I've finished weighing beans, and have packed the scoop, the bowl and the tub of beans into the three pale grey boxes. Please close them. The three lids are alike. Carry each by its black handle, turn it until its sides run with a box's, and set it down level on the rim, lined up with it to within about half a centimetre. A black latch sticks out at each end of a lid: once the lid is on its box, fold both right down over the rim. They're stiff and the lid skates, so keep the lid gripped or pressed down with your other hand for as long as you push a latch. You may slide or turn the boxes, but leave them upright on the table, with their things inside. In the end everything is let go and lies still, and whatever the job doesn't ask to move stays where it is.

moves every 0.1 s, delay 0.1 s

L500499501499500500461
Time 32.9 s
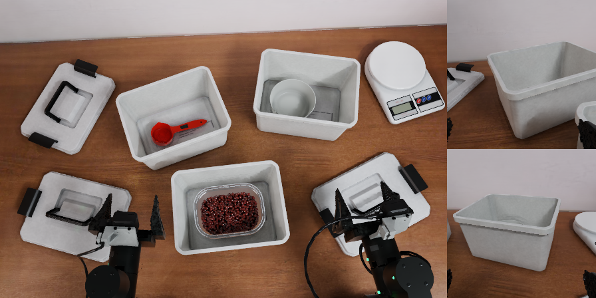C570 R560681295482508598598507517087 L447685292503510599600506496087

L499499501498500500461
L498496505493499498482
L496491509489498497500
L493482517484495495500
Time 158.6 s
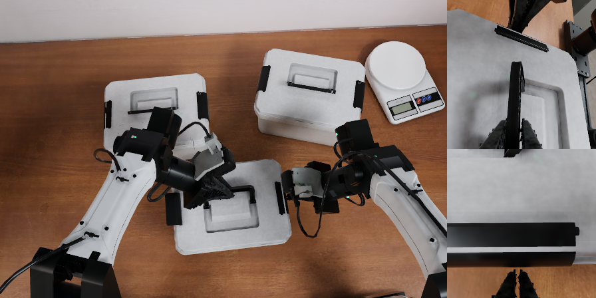C570 R527699292430571492490502600000 L497687292580556480511453413007

R521476505502499503500 L494499500
R518477513507500502500 L495498500
R511482516510499501500 L496498500
R505490511507499500500 L496498500
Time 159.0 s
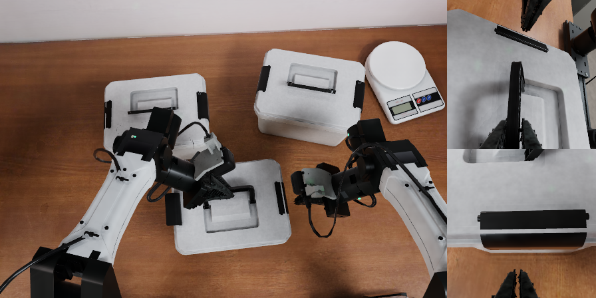C570 R531695289429569488489506599000 L497687292580556480511453413007

R503492511506500500500 L497498500
R502492511506501500500 L497498500
R503492510505501500500 L496498500
R504493510505501500500 L496498500
R504493510505501500500 L496498500
R504493510505501499500 L497498500
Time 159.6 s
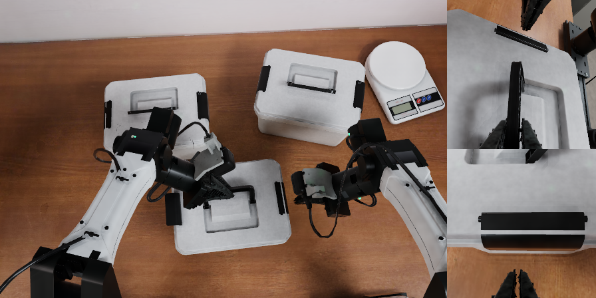C570 R530695289428569488488505599000 L497687292580556480511453413007

R504493510505501499500 L497498501
R504493510505501499500 L498498502
R503495507504501499500 L498498502
R503497504 L499498502
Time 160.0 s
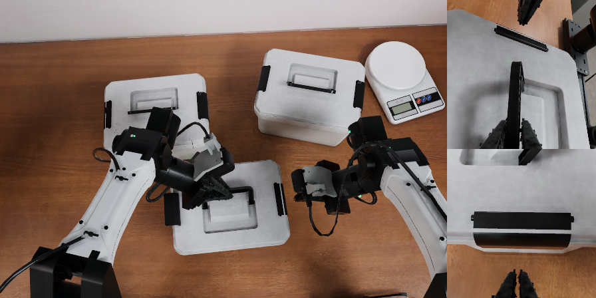C570 R530694291428569489488503599000 L497686292580557479511453412007

R503498502 L499499502
R503498502 L499499501
R502498502
R501499501
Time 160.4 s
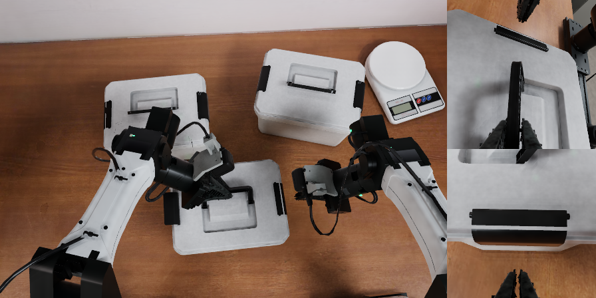C570 R531693291428569491489502599000 L496686292580557480511454412007

hold
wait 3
R500499499 L500497500
R501497499 L499494500
R501490499 L499492500500500500523
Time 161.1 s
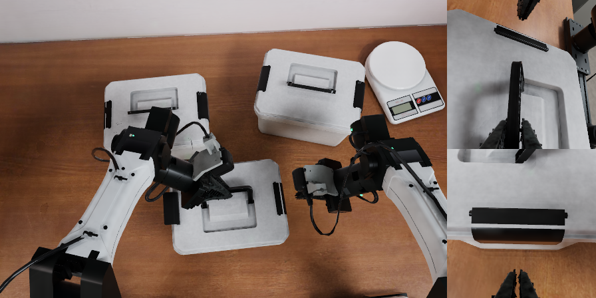C570 R531693292429570492489501599000 L496686292580557480511454412007

R500483500 L499491500500500500523
R496476499 L500491499501501498515
R492472498 L501492498
R485476497 L497485499
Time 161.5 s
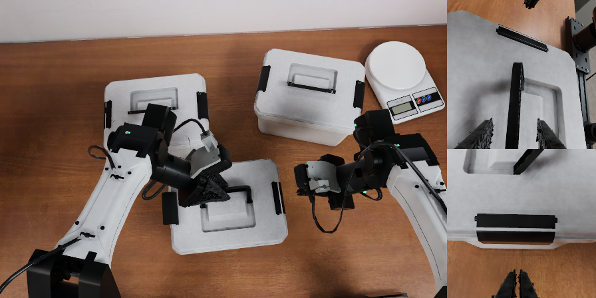C570 R531687293429570493489499599000 L495685293579559480513453412028

R478481495 L494477500
R471491492496500500500 L488470503503501498524
R468498492495500500500 L485468503506501498524
R470506494495501500500 L476475499515499499511
